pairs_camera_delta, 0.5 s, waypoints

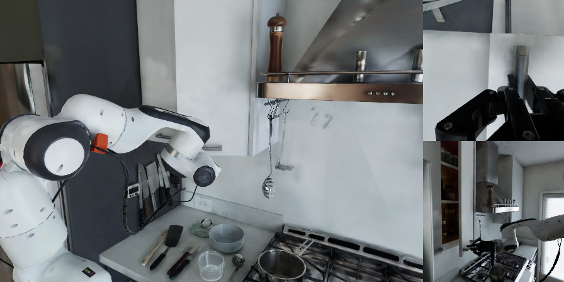R -80 32 1142, -18 -21 96, -4 -97 -22, 16. Camera 822, 0 -97 -23

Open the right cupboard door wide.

position x=+72 y=+30 z=-133 rotation rx=+0.0 ry=-15.9 rz=-1.4 grip=-16
